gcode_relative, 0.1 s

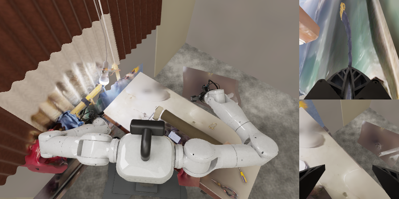R 458 -318 213, 52 14 -84, 25 -97 -1, 89. L 351 445 45, 59 57 -58, -70 72 0, 4. Camera -153 -18 1274, 47 3 -88, 8 -100 1

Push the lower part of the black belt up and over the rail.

T2 G91 G1 X0.0 Y0.0 Z0.0 A0.0 B0.0 C0.0 S0.0
